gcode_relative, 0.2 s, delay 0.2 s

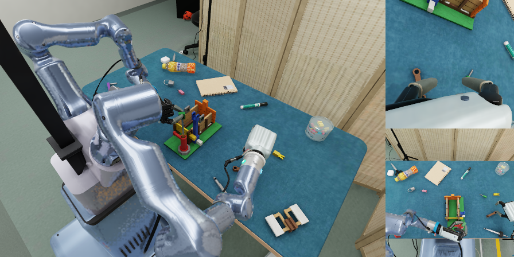R 376 -321 164, 29 49 -82, 89 19 42, 37, tips -6 67 134, -4 126 141, -12 86 85, -30 85 81, -49 91 78. L 269 -95 229, 66 -73 -17, -73 -68 7, 13, tips -8 76 132, -6 115 139, 5 86 86, 23 87 81, 41 93 79. Camera -130 -521 780, 49 47 -73, 68 -73 0

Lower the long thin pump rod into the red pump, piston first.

T1 G91 G1 X0.0 Y0.0 Z0.0 A0.0 B0.0 C0.0 S39.4
T2 G91 G1 X-0.6 Y-0.3 Z-16.3 A0.0 B0.0 C0.0 S0.0
